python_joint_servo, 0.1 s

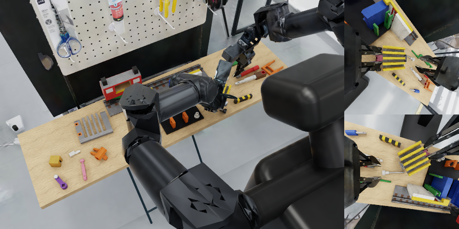R joints -89 -31 135 -56 -35 -8 43, 568 -269 159, 10 20 -97, 95 26 15, 33. L joints -69 8 -97 -75 97 40 31, 462 -121 152, 36 -35 -86, -73 -68 -3, 20. Camera -75 335 1080, 50 -26 -83, -45 -89 0
right.servo_j([-1.560, -0.547, 2.362, -0.979, -0.619, -0.135, 0.757])
right.gripper.move(0.033)
left.servo_j([-1.201, 0.132, -1.684, -1.304, 1.693, 0.703, 0.549])
left.gripper.move(0.020)

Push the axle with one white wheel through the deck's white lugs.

right.servo_j([-1.560, -0.546, 2.362, -0.980, -0.618, -0.136, 0.757])
right.gripper.move(0.034)
left.servo_j([-1.176, 0.152, -1.700, -1.374, 1.689, 0.690, 0.658])
left.gripper.move(0.000)
